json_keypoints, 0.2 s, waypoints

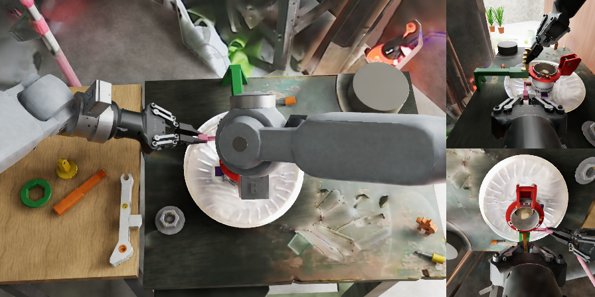R 552 64 98, 51 7 -86, -12 99 1, 8. L 551 141 47, 15 -85 -51, -99 -16 -2, 12. Camera 92 60 959, 43 4 -90, 8 -100 0
{"right": {"points": [490.1, 54.9, 200.5, 553.5, 49.8, 97.7, 550.0, 77.6, 98.0]}, "left": {"points": [533.0, 242.4, 108.5, 534.8, 138.5, 46.5, 566.2, 143.5, 47.2]}}

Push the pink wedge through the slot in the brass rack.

{"right": {"points": [490.2, 54.9, 200.7, 553.0, 53.8, 98.0, 550.5, 73.7, 98.2]}, "left": {"points": [533.6, 240.7, 105.8, 540.3, 136.1, 46.5, 560.1, 139.1, 46.8]}}
